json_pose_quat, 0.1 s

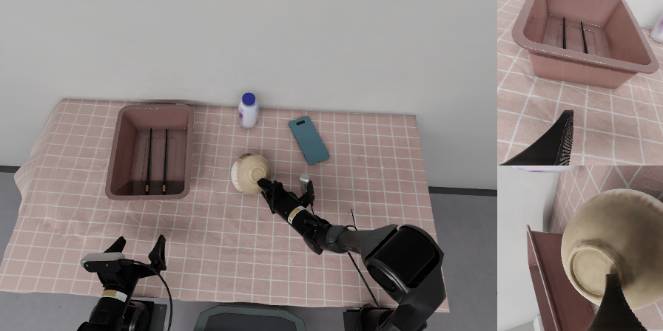R 339 -13 58, 68 58 -45, -34 -28 -90, 39. L 165 284 129, 90 -10 -42, 1 -97 24, 100. Camera 48 36 877, 40 0 -92, 3 -100 2
{"right": {"position": [0.339, -0.013, 0.058], "rotation": [0.479, -0.770, 0.360, -0.220], "gripper": 0.039}, "left": {"position": [0.165, 0.284, 0.129], "rotation": [0.102, 0.841, 0.069, 0.526], "gripper": 0.100}}

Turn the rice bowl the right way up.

{"right": {"position": [0.318, -0.030, 0.050], "rotation": [0.433, -0.798, 0.369, -0.198], "gripper": 0.052}}
